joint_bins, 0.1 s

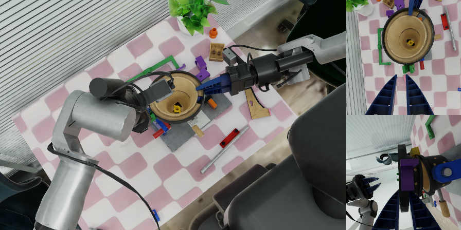R joints -46 -63 88 -90 -36 -44 26, 358 -47 183, 37 92 -12, -22 -4 -97, 16. L joints -69 71 -50 -110 95 74 132, 392 128 281, 12 -37 -92, -98 7 -16, 16. Camera 153 208 1120, 20 -15 -97, -59 -81 0

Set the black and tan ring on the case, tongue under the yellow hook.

130 129 127 129 128 126 123 0 128 128 128 128 128 128 128 42
